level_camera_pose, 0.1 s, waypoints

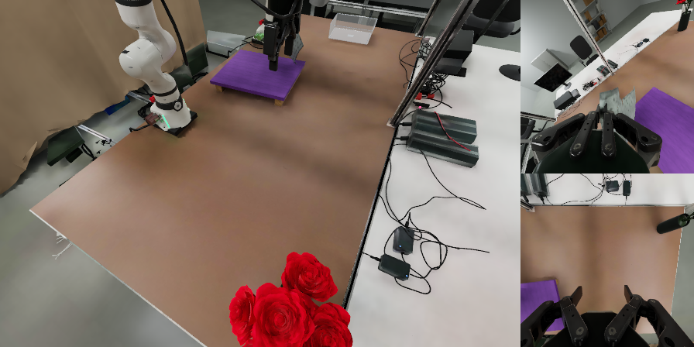R 47 290 567, -2 100 -2, -49 -2 -87, 90. L 111 163 1396, 64 63 -45, -77 44 -47, 12. Camera 779, -2 81 58, 100 2 0
R512572392498600498451498413090 L528541599564563455423544453012

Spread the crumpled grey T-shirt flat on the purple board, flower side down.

L517548595564563456424545453000
